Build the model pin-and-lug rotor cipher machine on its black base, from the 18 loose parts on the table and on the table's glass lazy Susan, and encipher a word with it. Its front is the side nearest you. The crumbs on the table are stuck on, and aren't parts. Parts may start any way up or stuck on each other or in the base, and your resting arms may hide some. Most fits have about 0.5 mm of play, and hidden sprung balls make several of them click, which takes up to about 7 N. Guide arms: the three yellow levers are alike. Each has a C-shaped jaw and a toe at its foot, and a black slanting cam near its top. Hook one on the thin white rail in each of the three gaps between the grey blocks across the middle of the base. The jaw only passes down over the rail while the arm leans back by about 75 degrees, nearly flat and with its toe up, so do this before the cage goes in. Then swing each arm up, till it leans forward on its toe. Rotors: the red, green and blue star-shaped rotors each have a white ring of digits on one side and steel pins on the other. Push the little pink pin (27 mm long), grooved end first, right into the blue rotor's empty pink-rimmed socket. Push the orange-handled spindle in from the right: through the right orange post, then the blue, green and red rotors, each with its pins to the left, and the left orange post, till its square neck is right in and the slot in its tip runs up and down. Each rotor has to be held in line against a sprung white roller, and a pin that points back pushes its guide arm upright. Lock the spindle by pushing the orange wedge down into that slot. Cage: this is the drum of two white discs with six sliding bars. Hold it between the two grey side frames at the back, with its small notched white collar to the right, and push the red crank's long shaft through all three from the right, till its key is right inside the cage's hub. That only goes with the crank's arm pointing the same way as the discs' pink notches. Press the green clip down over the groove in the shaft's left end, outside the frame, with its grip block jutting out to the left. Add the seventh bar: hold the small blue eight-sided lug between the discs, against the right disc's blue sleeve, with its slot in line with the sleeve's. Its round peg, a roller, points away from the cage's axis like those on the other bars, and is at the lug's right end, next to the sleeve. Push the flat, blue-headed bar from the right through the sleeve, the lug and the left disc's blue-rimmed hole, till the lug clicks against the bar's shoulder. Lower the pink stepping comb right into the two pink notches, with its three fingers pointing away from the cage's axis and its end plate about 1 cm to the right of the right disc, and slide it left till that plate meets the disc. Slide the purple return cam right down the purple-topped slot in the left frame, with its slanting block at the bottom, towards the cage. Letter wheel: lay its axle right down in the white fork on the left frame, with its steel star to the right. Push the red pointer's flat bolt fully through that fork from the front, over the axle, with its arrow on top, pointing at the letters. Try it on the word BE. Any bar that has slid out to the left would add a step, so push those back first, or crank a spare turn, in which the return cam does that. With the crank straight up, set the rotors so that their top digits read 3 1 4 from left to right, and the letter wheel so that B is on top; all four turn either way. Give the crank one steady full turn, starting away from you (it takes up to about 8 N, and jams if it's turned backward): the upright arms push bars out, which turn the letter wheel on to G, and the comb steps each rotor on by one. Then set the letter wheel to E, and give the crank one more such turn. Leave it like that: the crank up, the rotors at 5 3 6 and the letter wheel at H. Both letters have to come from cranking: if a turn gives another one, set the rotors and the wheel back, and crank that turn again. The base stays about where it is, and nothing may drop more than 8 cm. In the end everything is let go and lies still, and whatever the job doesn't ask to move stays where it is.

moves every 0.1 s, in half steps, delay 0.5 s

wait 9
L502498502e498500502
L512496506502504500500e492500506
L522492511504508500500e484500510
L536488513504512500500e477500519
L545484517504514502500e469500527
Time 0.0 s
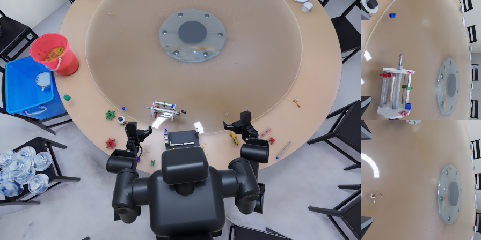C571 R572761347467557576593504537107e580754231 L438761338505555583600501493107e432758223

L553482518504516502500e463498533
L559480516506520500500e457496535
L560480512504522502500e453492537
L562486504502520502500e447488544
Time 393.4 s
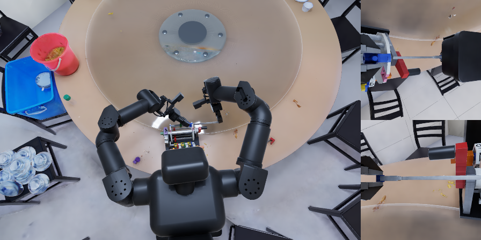C571 R558773344531568434494571570012e576678327 L509774339575549456505429430018e416707312

R494500500
hold
hold
hold
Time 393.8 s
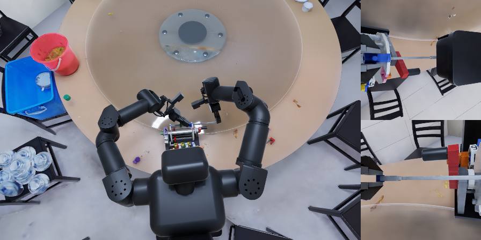C571 R556773344531569434494571570012e574677328 L509774339575549456505429430018e416707312

hold
R490500500
R482500499 L502502500
R482500499 L502502500
R486500498 L500500500
R488500498
R488500498
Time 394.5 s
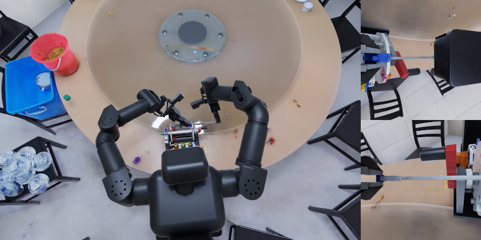C571 R555772344531569434494571571012e572676328 L509774339575549456505429430018e416707312

R494500500
hold
hold
L500502502
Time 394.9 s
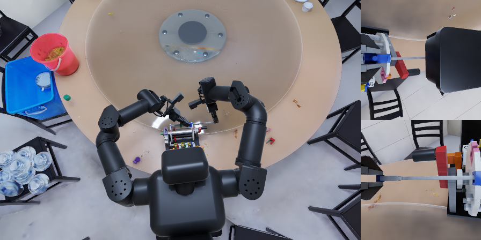C571 R552772344531569434494570571012e570677328 L509774339575549456505429430018e417707312

hold
hold
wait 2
L500500500
L500498498
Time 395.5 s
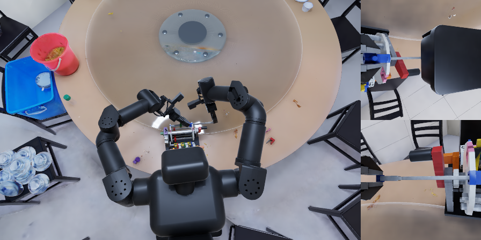C571 R551772344531569434494570571012e569677328 L509774340575549456505429430018e417707312

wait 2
L500498498
L500496498
R498500500 L500498498
R496500500
R494502500 L500500502
R494502500
hold
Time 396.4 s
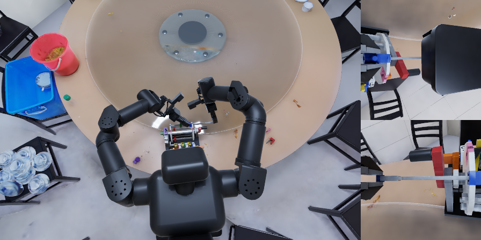C571 R551772344531569434494571571012e569677328 L509774339575549456505429430018e417707312

hold
hold
hold
R488500498
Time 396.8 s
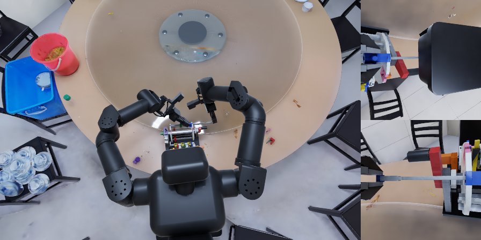C571 R550772344531569434494571571012e569677329 L509774339575549456505429430018e416707312

R478500497
R482500499
R486500498
R484500498
R482500499
R488500500
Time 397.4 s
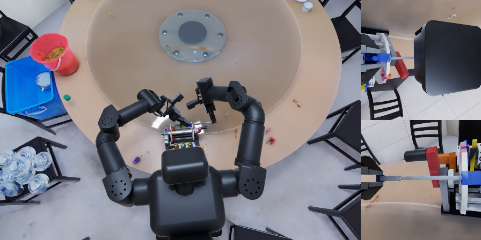C571 R548773343531569434494571571012e568677329 L509774340575549456505429430018e417707312

R492500500
R492500500
R490500500
R488498500
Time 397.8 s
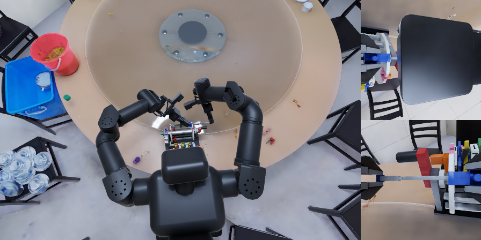C571 R545773343531569434494571571012e565678329 L509774339575549456505429430018e417707312

R490498498
R492500500
R494500500
hold
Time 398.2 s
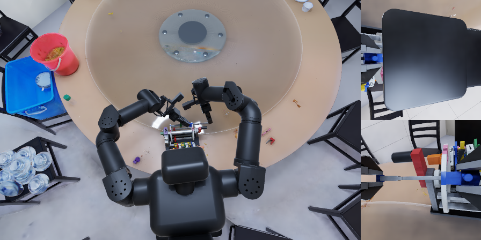C571 R543773343531569434494571571012e564678329 L509774339575549456505429430018e417707312

Re510504500
Re510504500
hold
hold
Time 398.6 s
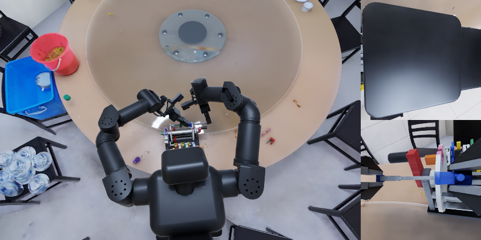C571 R541773343531569434494571571012e563678329 L509774340575549456505429430018e417707312

hold
R500498500502500500521
R500500500502500500521
R502500502500500500516
